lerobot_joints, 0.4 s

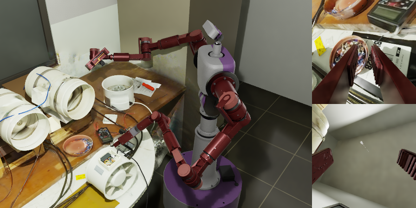R joints -23 69 52 -35 -14 -98 -47, 649 -187 396, -20 82 53, -75 -48 46, 92. L joints 35 62 -14 -112 -15 80 -45, 573 191 40, 73 -11 -68, -43 -85 -32, 17. Camera 503 1560 1235, -9 -82 -56, -99 11 0
{"right_j1.pos": -23.1, "right_j2.pos": 69.1, "right_j3.pos": 52.2, "right_j4.pos": -35.0, "right_j5.pos": -14.4, "right_j6.pos": -97.9, "right_j7.pos": -47.5, "right_grip.pos": 100, "left_j1.pos": 35.5, "left_j2.pos": 62.0, "left_j3.pos": -14.0, "left_j4.pos": -111.7, "left_j5.pos": -15.4, "left_j6.pos": 80.3, "left_j7.pos": -44.6, "left_grip.pos": 18}

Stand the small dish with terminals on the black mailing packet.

{"right_j1.pos": -23.1, "right_j2.pos": 69.1, "right_j3.pos": 52.2, "right_j4.pos": -35.0, "right_j5.pos": -14.4, "right_j6.pos": -97.9, "right_j7.pos": -47.5, "right_grip.pos": 100, "left_j1.pos": 34.0, "left_j2.pos": 61.9, "left_j3.pos": -15.9, "left_j4.pos": -115.7, "left_j5.pos": -17.3, "left_j6.pos": 84.5, "left_j7.pos": -44.2, "left_grip.pos": 18}
